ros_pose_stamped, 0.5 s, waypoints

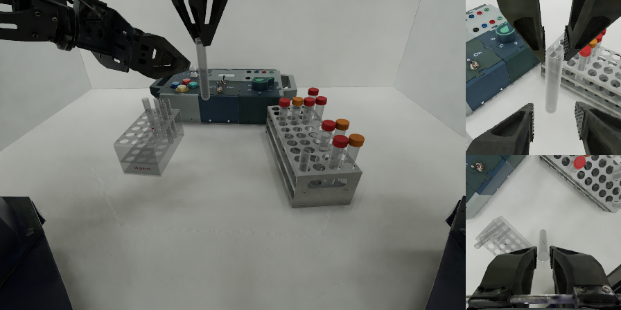R 281 60 242, -1 -1 -100, -77 -64 1, 14. L 250 99 214, 58 -69 -43, -77 -64 -1, 31. Camera -117 8 313, 80 2 -60, 1 -100 -2
right_pose: {position: {x: 0.2811, y: 0.0602, z: 0.2424}, orientation: {x: 0.906, y: -0.423, z: -0.001, w: 0.004}}
right_gripper: {position: 0.0139}
left_pose: {position: {x: 0.2500, y: 0.0987, z: 0.2143}, orientation: {x: 0.763, y: -0.360, z: 0.487, w: 0.223}}
left_gripper: {position: 0.0315}

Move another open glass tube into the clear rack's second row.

right_pose: {position: {x: 0.2811, y: 0.0602, z: 0.2427}, orientation: {x: 0.906, y: -0.423, z: -0.001, w: 0.003}}
right_gripper: {position: 0.0000}
left_pose: {position: {x: 0.2753, y: 0.0674, z: 0.2160}, orientation: {x: 0.761, y: -0.359, z: 0.490, w: 0.228}}
left_gripper: {position: 0.0040}
